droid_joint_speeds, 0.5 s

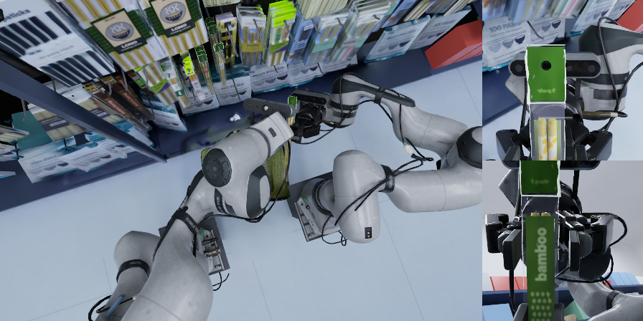R joints -104 78 57 -148 20 86 -89, 224 -173 748, -36 68 64, 58 70 -42, 21. L joints -37 -34 -27 -155 -56 161 12, 249 -169 791, 26 -64 -72, -58 -70 42, 42. Camera 98 29 1514, 13 -5 -99, -31 -95 1

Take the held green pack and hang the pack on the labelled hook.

[0.00, 0.00, 0.00, 0.00, 0.00, 0.00, 0.00, 1.00, 0.00, 0.04, -0.01, 0.01, -0.01, 0.03, 0.02, 1.00]
